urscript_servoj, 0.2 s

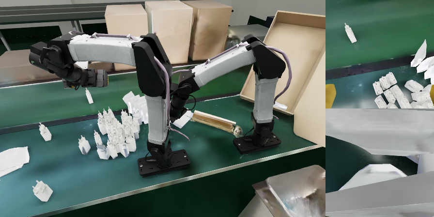R joints 69 106 72 -42 9 28, 160 146 68, 23 17 -96, 64 -77 1, 93. L joints 60 90 88 -69 45 63, 265 442 263, 72 -14 -68, -18 -98 1, 94. Camera -361 305 613, 74 -19 -65, -24 -97 0
servoj([1.2077, 1.8538, 1.2624, -0.7342, 0.1577, 0.4942]) # right
rq_move(3) # right
servoj([1.0524, 1.5776, 1.5320, -1.1972, 0.7809, 1.0918]) # left
rq_move(0) # left

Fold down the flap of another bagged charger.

servoj([1.2089, 1.8503, 1.2665, -0.7419, 0.1585, 0.4929]) # right
rq_move(0) # right
